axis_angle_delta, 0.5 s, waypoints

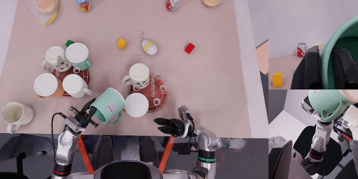R 182 -114 161, 17 94 29, 55 15 -82, 54. L 263 116 213, 72 -61 33, -65 -76 1, 11. Camera 137 -5 853, 26 -3 -97, -2 -100 2

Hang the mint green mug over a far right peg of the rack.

right position: -1.4 1.6 0.0; rotation: 0.78 0.47 0.40 10.6; gripper: 5.5
left position: -4.0 -5.5 1.5; rotation: -0.49 -0.83 -0.27 17.8; gripper: 0.0
